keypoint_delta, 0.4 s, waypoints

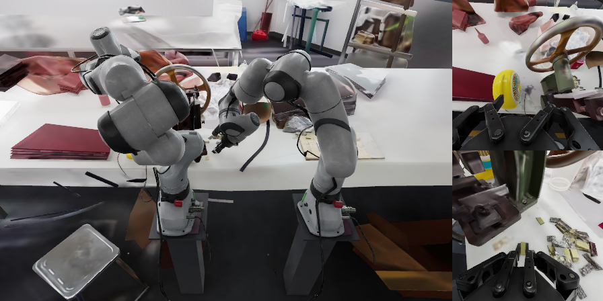R -54 951 1088, -54 79 30, 48 -1 88, 15. L -409 599 1072, 3 89 45, 100 -4 1, 88. Camera 966, 0 66 75, 100 0 0

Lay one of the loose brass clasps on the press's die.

R520451511472476473447478451
